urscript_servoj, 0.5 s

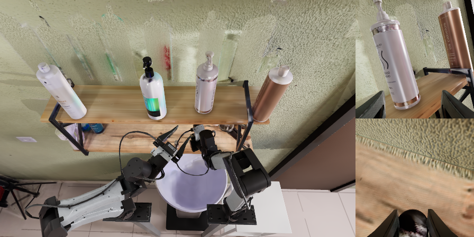R joints 23 93 28 33 -2 -1, 364 -71 63, 77 36 -53, 42 -91 0, 27. L joints -60 44 29 34 -17 21, 195 -10 383, 70 -64 32, -59 -77 -25, 53. Camera -144 -17 990, 55 3 -83, 2 -100 -2
servoj([0.3972, 1.6250, 0.4869, 0.5846, -0.0314, -0.0148]) # right
rq_move(185) # right
servoj([-1.0492, 0.7749, 0.5134, 0.6013, -0.2933, 0.3685]) # left
rq_move(117) # left

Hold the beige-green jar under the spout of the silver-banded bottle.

servoj([0.3624, 1.0104, 0.2674, 0.2988, -0.1719, -0.1042]) # right
rq_move(202) # right
rq_move(93) # left
